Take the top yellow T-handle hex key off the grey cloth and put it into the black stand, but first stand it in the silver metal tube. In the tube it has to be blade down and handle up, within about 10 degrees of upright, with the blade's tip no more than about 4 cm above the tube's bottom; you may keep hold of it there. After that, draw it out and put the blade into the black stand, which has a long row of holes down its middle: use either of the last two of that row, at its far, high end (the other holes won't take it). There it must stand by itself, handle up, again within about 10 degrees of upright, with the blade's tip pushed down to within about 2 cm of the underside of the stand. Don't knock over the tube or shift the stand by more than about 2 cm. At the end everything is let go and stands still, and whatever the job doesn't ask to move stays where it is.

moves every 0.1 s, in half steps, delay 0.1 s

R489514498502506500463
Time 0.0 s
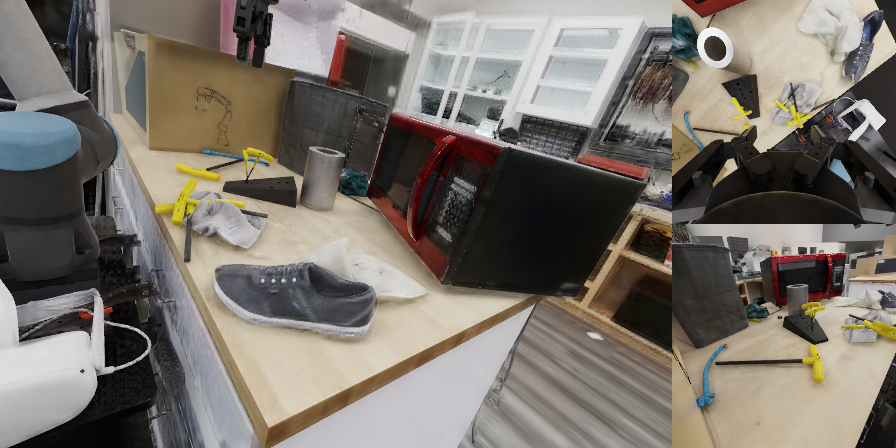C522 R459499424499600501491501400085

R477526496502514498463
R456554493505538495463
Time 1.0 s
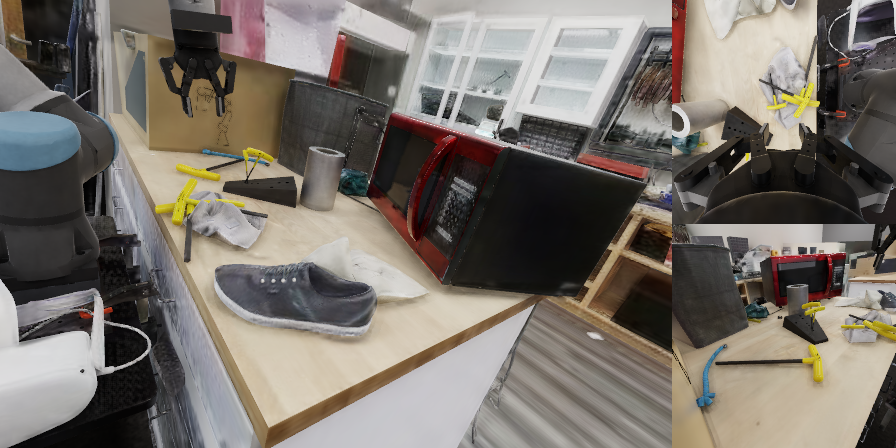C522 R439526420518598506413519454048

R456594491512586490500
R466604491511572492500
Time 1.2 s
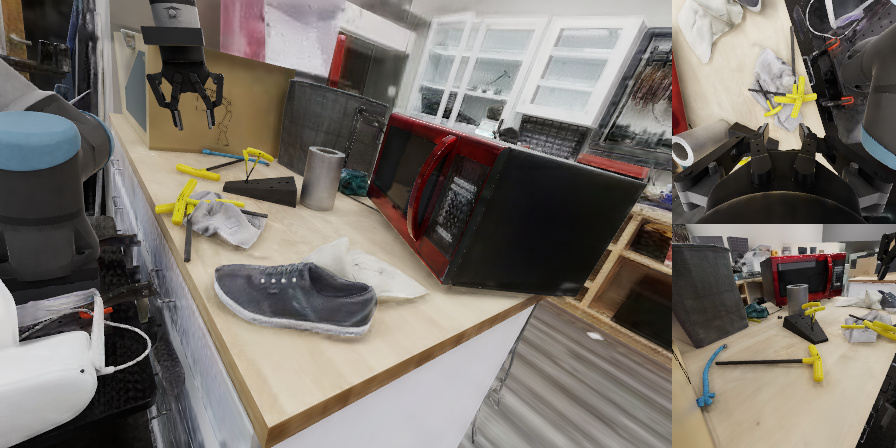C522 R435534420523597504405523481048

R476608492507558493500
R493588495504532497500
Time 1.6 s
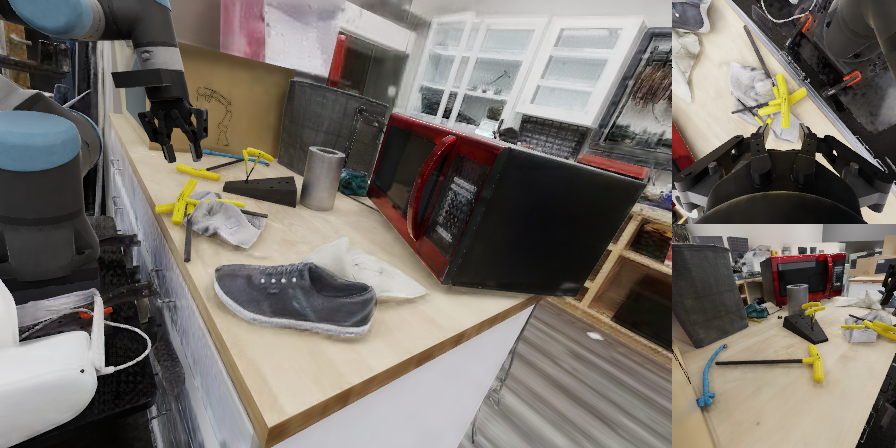C522 R432550419528596500405528513048

R500518500
R498506498
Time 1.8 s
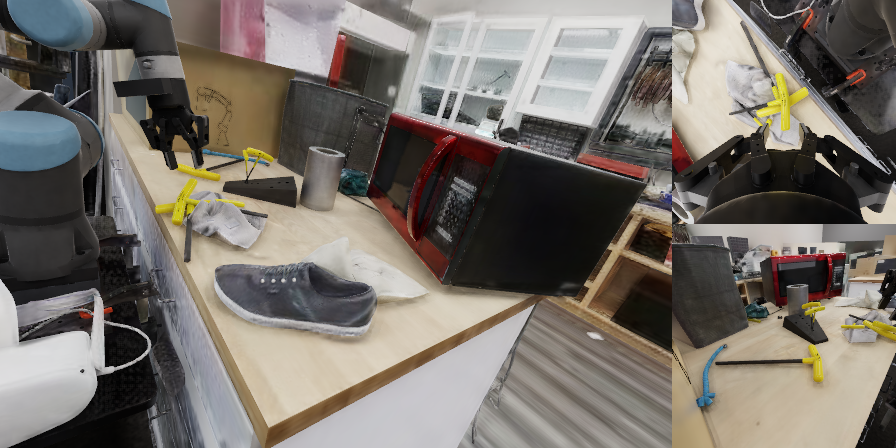C522 R432553419529596501405528513048

R498506498
R498504498
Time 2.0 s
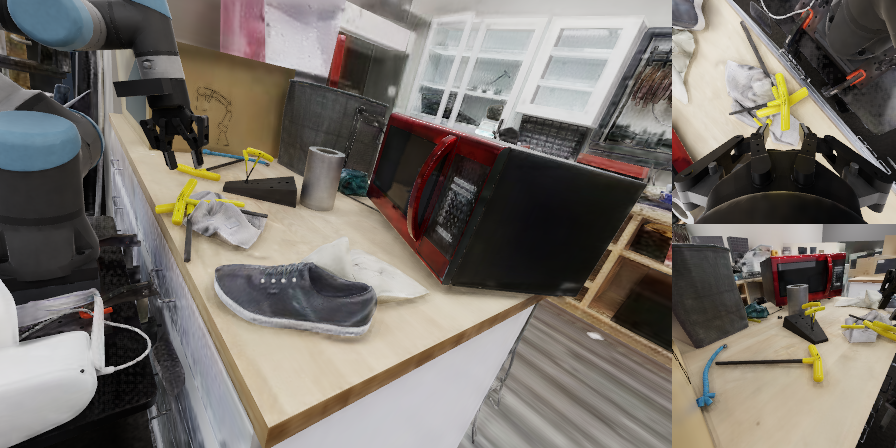C522 R432553419528596501405528513048

hold
hold
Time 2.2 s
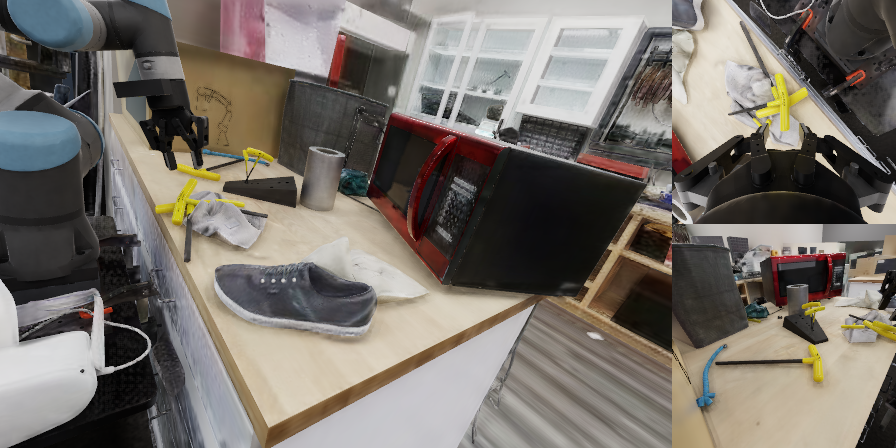C522 R432553419528596501405528513048

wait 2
R504518501
R508536501498498502500
R514558500
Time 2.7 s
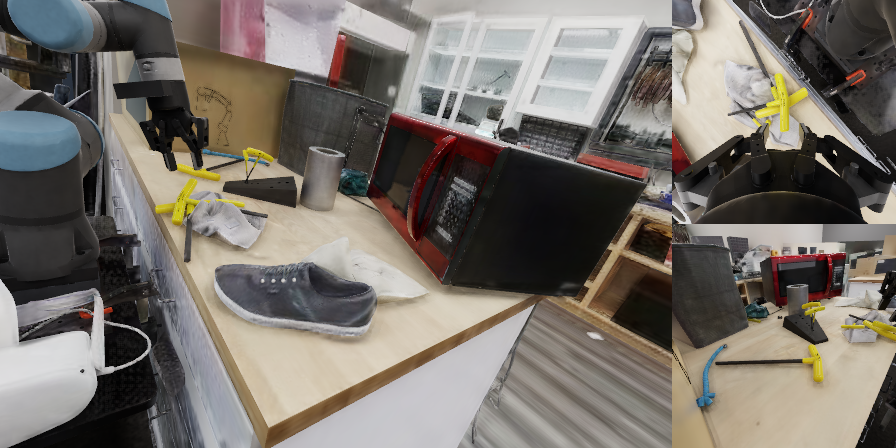C522 R433555419528596501405528513048

R516566499
R514558500
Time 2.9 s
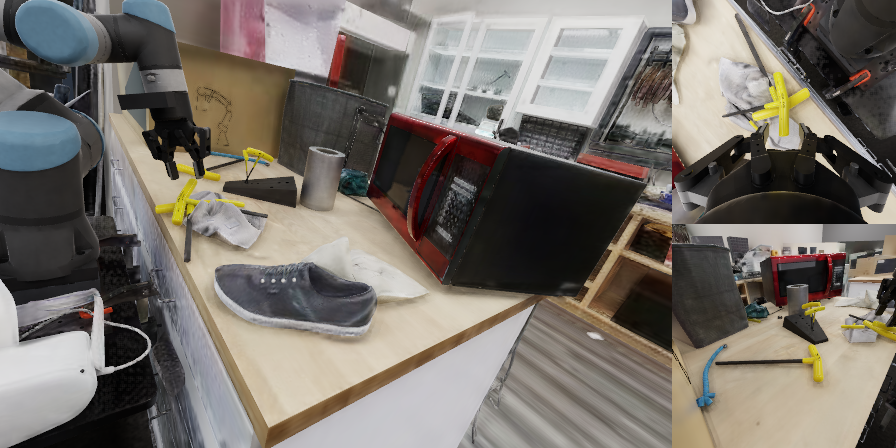C522 R434560419527596500405527512048

R510544500
R504520499
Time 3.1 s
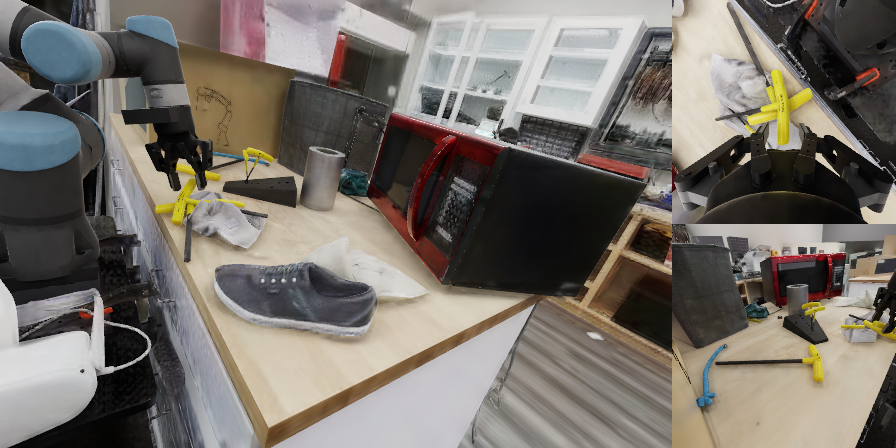C522 R435565419527596500405527512048

R502510500
hold
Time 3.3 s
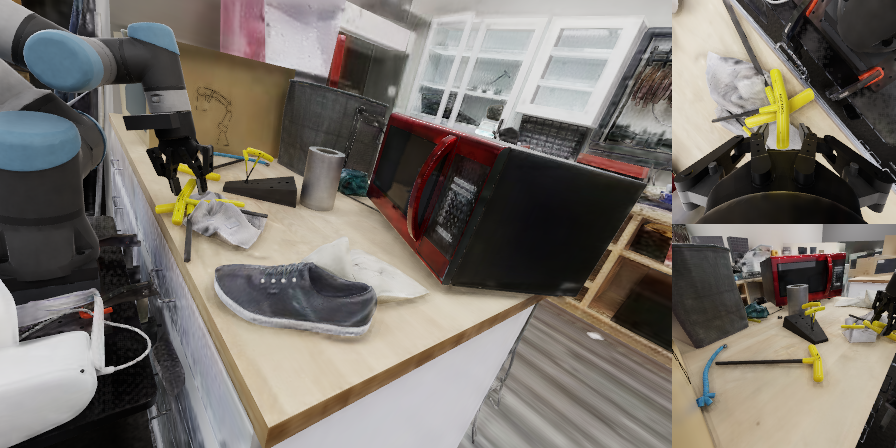C522 R435567418527596500404527512048

hold
hold
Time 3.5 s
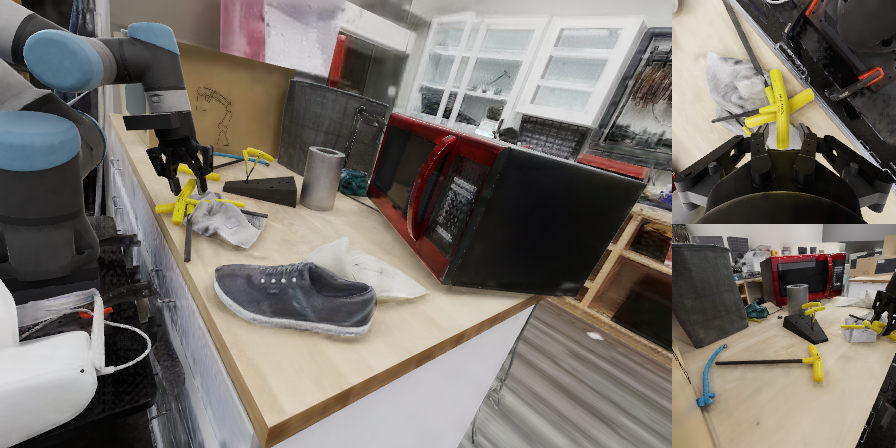C522 R435567419527596500404527512048

hold
R500500500500500500460
R500500500500500500460
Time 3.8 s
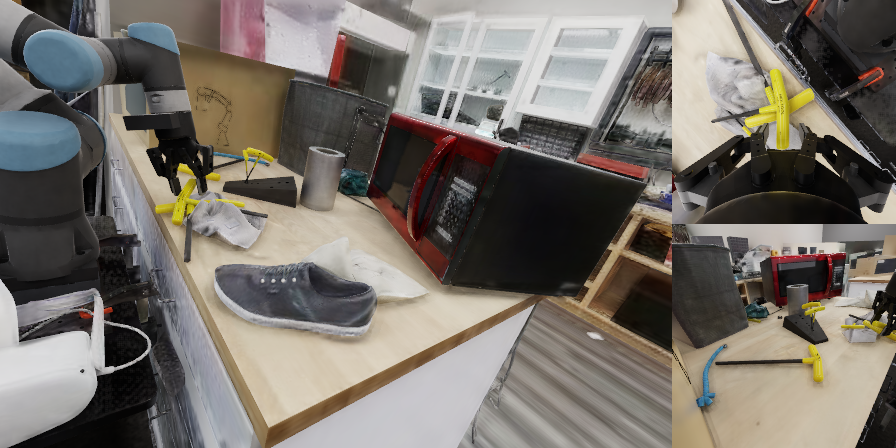C522 R435567419527596500404527512048

R500500500500500500460
R500500500500500500467
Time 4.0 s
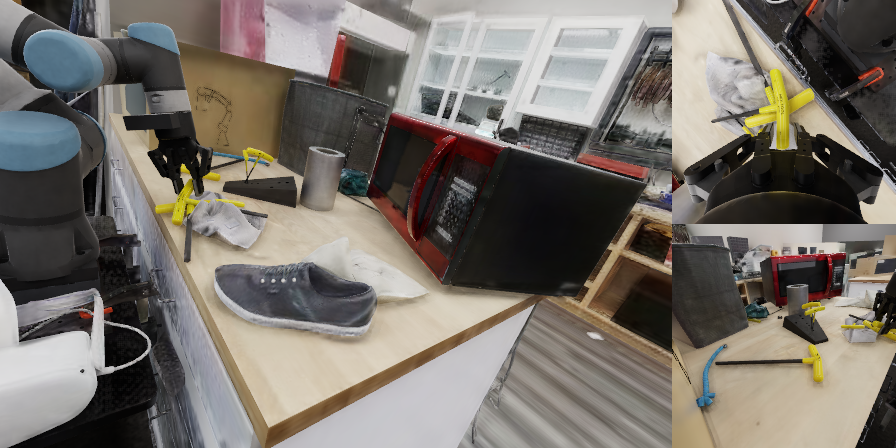C522 R435567419527596500404527512025

R500500500500500500482
R500500500500500500482
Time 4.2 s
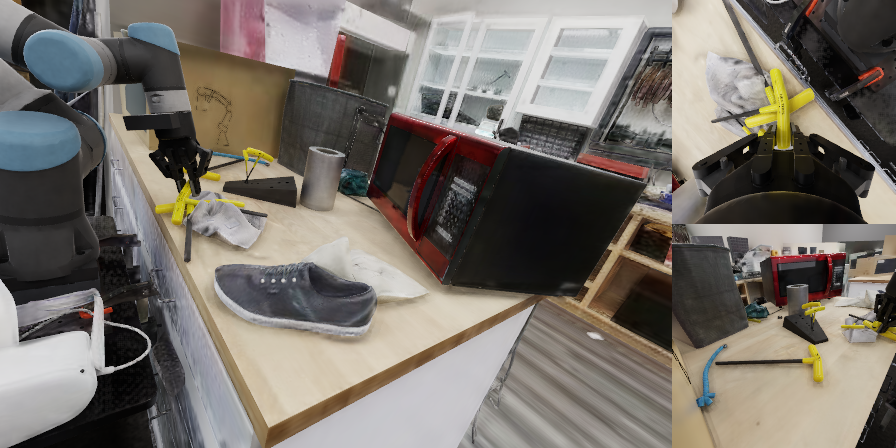C522 R435567419527596500404527512018

R500500500500500500482
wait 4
R500482500
R500464500
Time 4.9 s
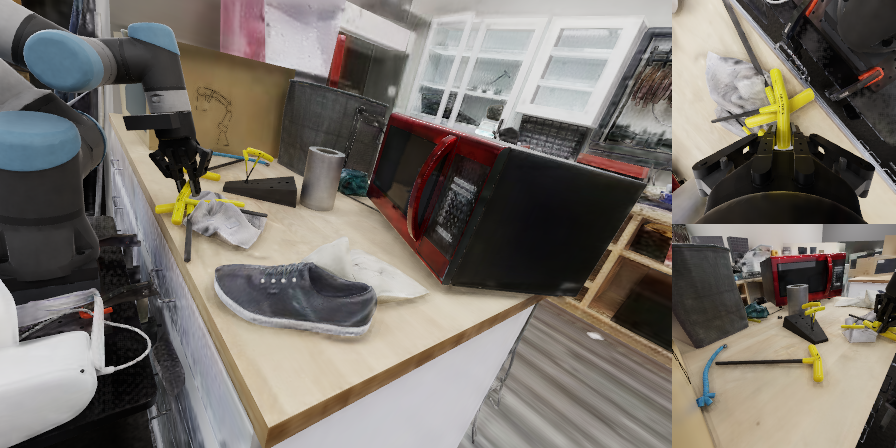C522 R435567419527596500404527512018

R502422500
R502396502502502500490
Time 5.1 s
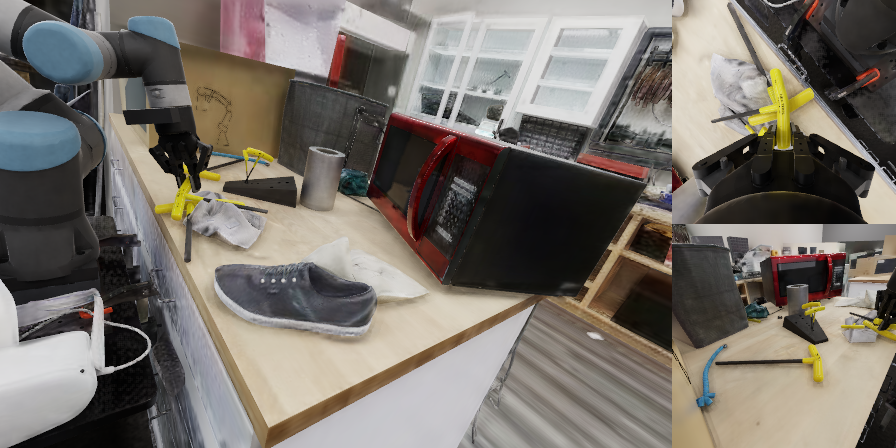C522 R435563418527596500404526512018

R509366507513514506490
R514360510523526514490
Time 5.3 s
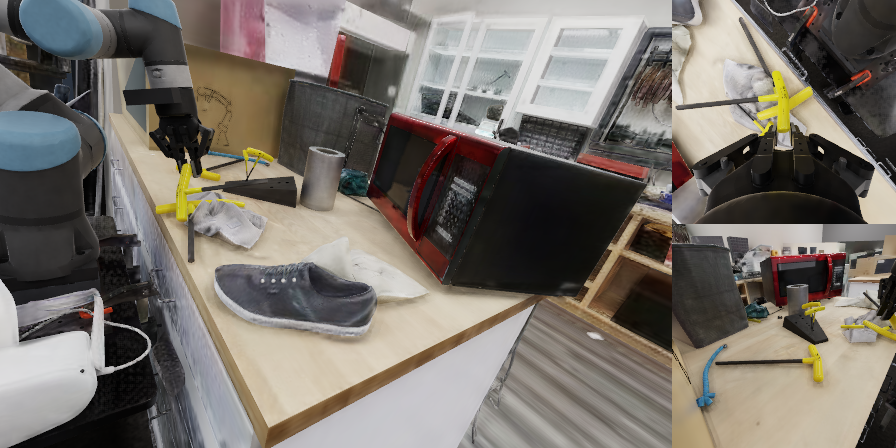C522 R436553419526597501404526513013

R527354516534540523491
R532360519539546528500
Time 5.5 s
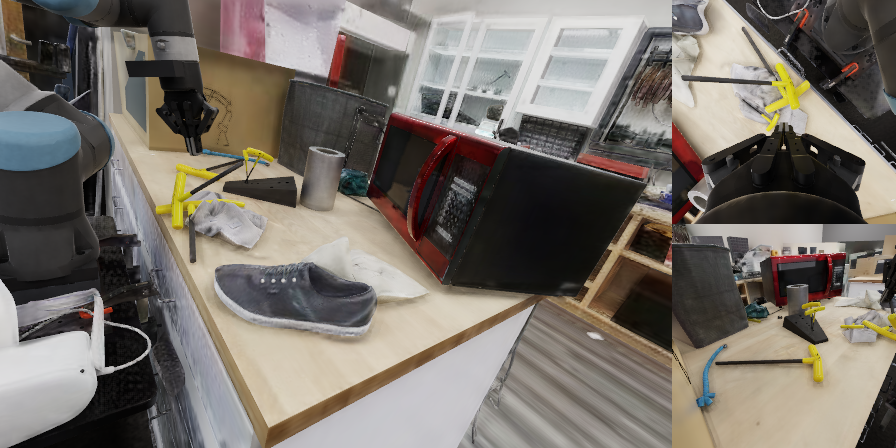C522 R437541420521598506405519524001

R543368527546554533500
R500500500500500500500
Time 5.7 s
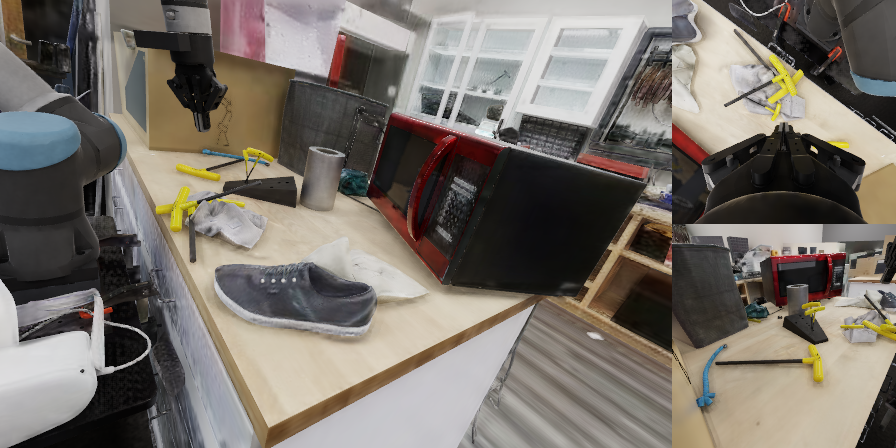C522 R440528422514598516408507539001

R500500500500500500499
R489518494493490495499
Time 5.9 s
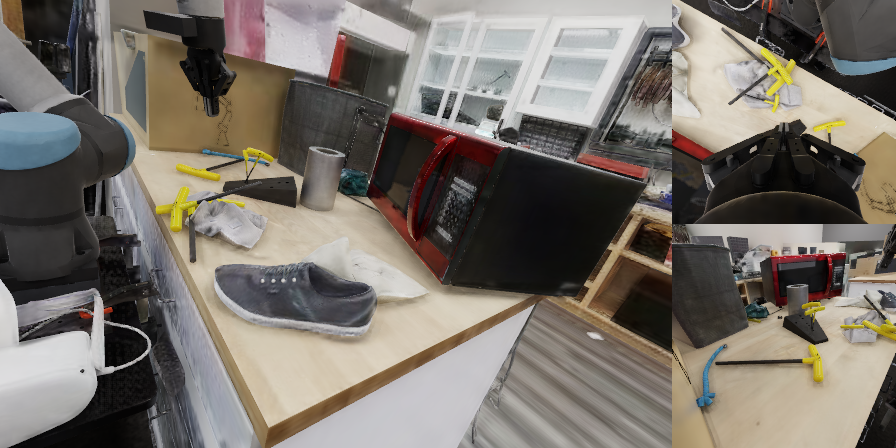C522 R441527422512598518409504542001

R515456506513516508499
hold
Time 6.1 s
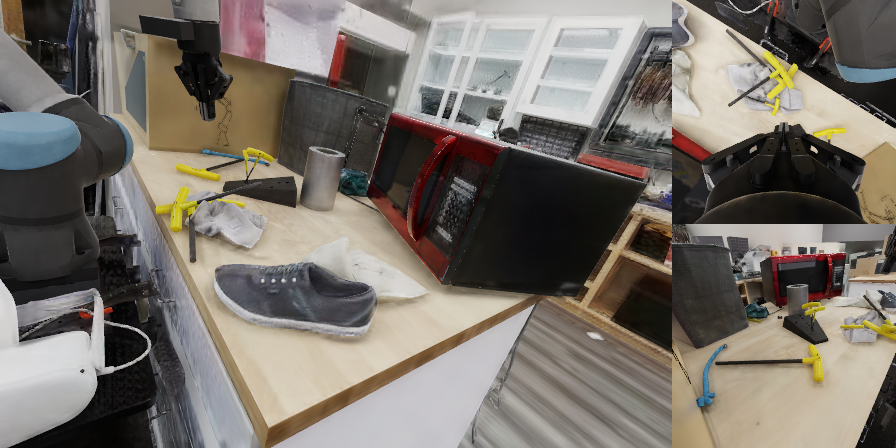C522 R441525422512597519410502543001

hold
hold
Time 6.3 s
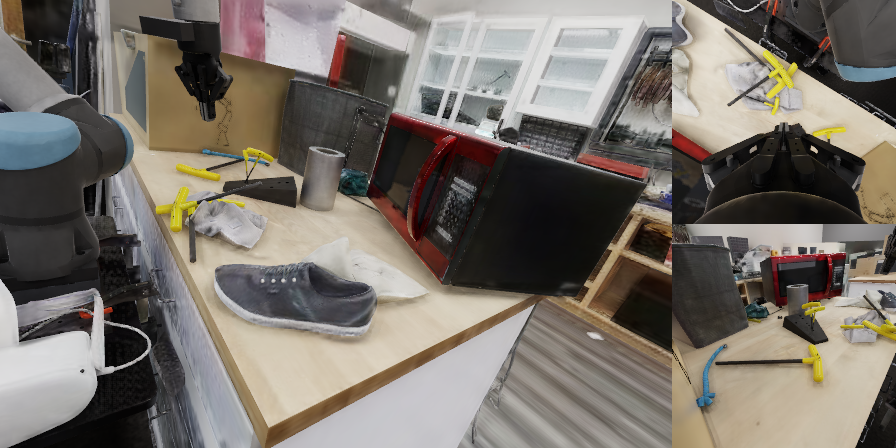C522 R441525422512597520410502543001

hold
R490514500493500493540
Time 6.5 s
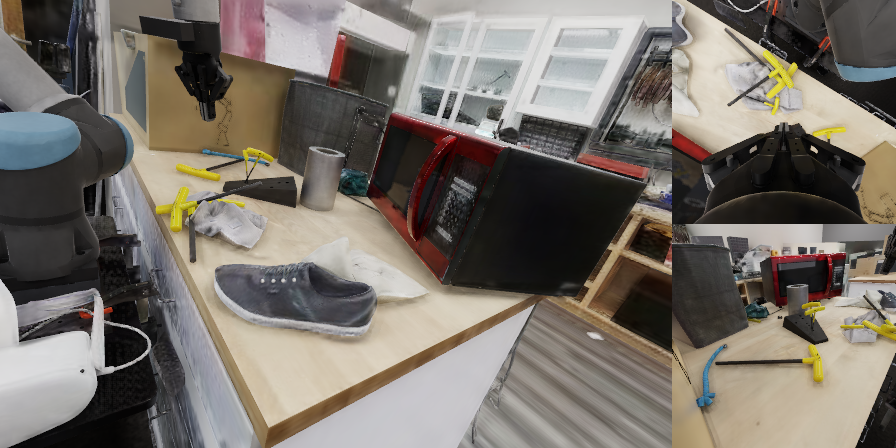C522 R441525422512597520410502543001

R480530499488500488540
R465556498473502474540
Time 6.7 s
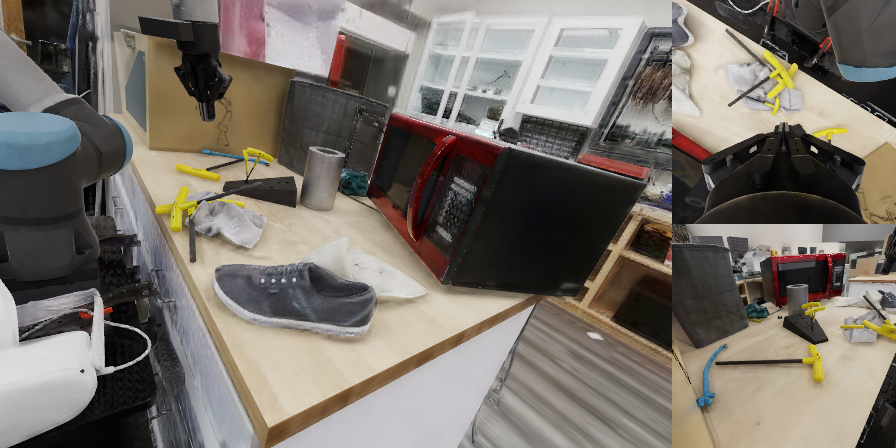C522 R440527422514597517410505543008

R459568497463502464540
R455574497454502453533
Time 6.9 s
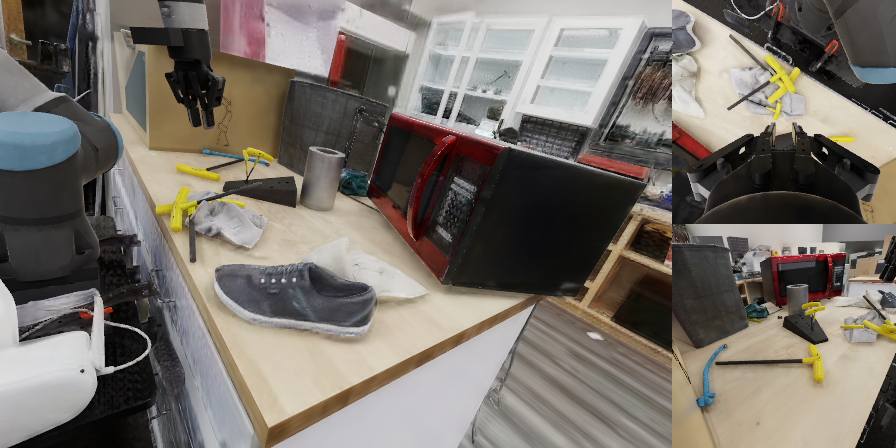C522 R437532422522597509411516543034

R459568497451502449520
R459572497446504446507
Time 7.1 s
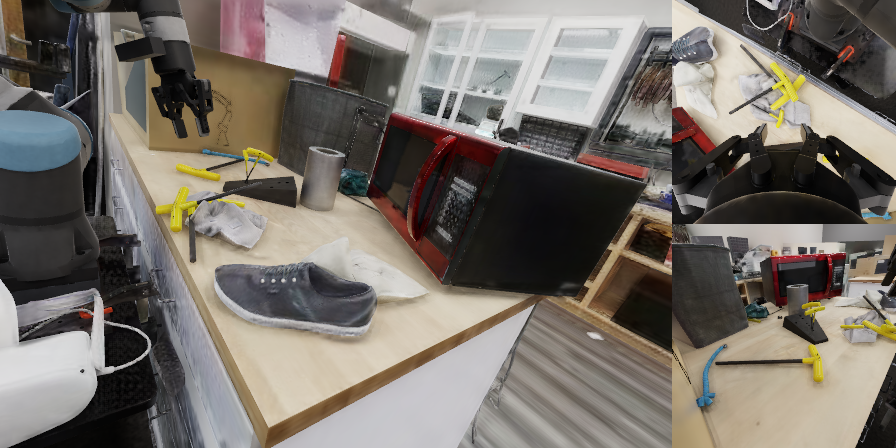C522 R433538422536593495415535540056

R457576495442504443500
R453582496447502450500
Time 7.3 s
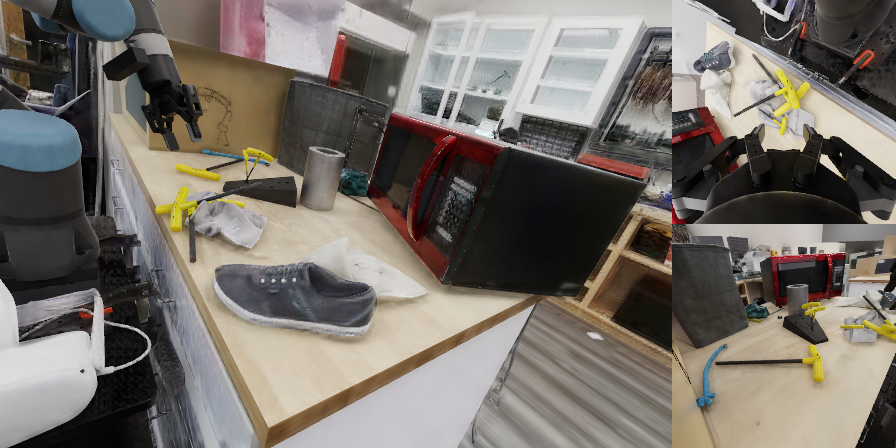C522 R430544421551583479424555533060

R455582495456502455500
R476568492473502474500
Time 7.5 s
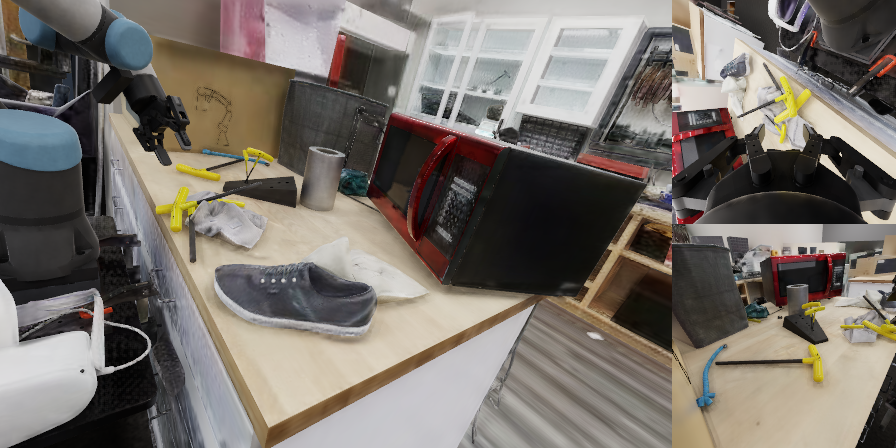C522 R426551421563570466434571523060

R498552486488500488500
R508526488
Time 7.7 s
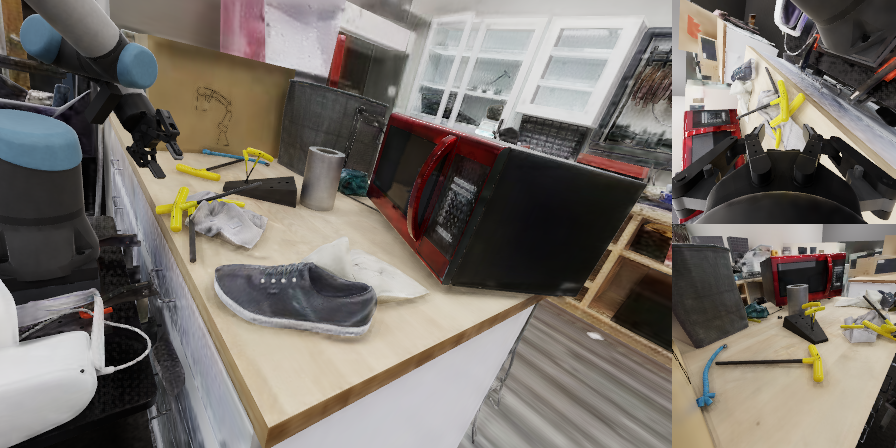C522 R424557421569561461440578518060

R503512493
hold
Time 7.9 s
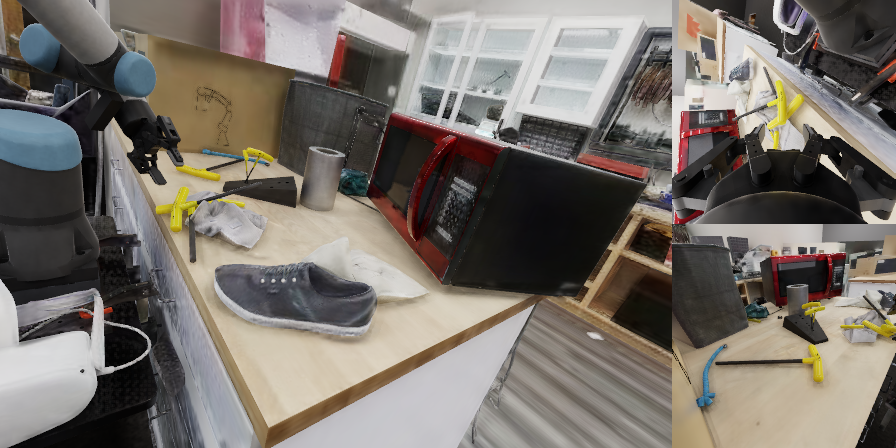C522 R424559420569561461440578517060

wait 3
R509508492
R518516487
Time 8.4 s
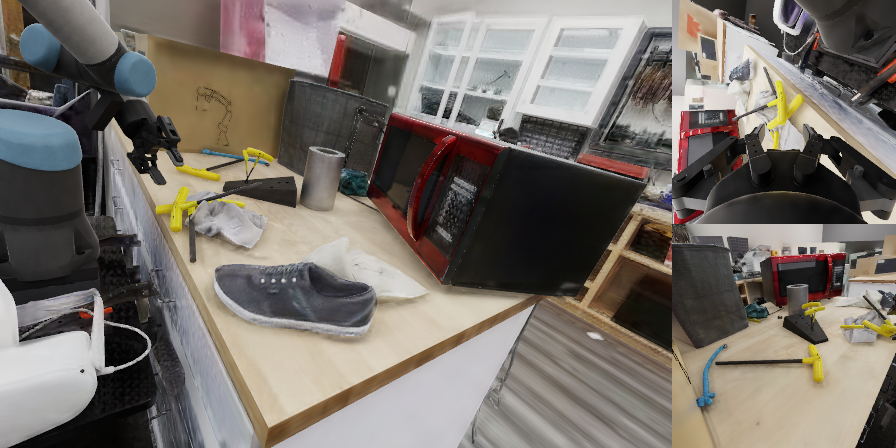C522 R424559420569561461440578517060

R533526478
R540530475
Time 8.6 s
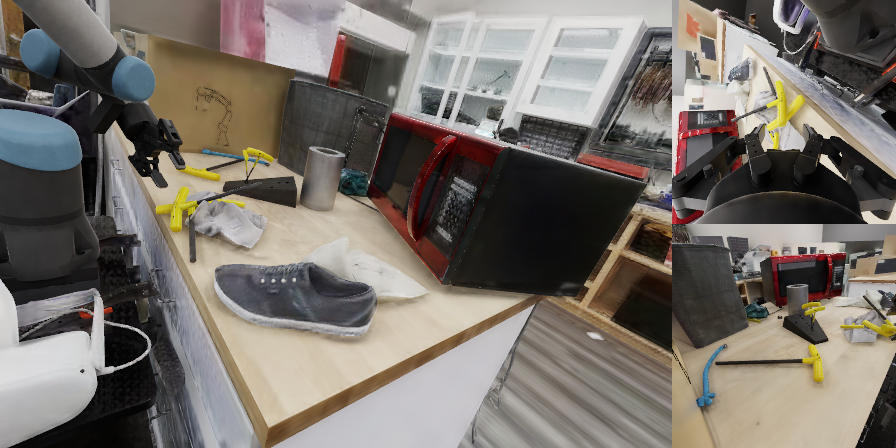C522 R426561418569561461440578517060

R538530475
R531524481
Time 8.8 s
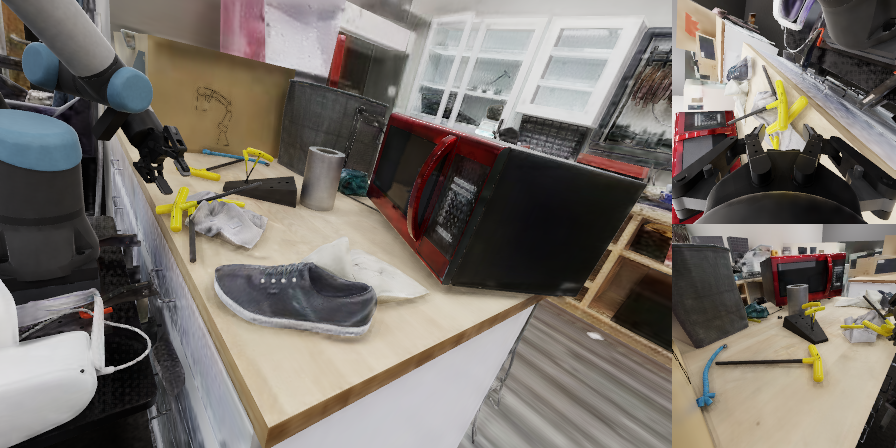C522 R430564416569561461440578517060

R522518486
R518514487
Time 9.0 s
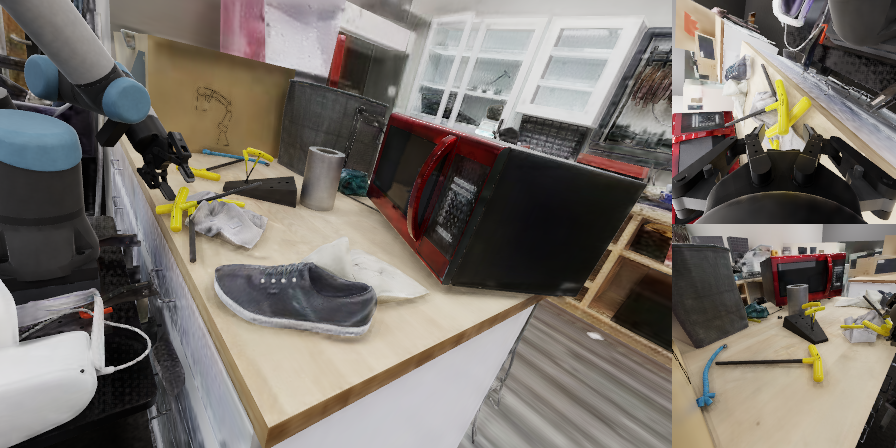C522 R433566415569561461440578517060

R509510490
R503504495
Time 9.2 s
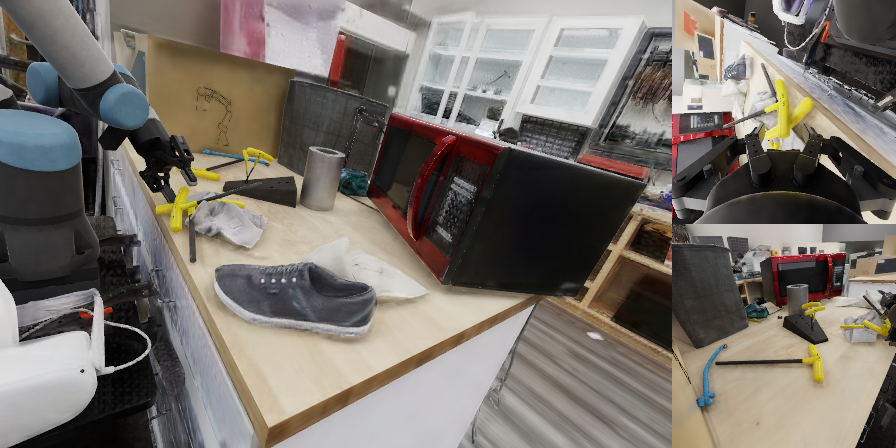C522 R434567414569561461440578517060

hold
hold
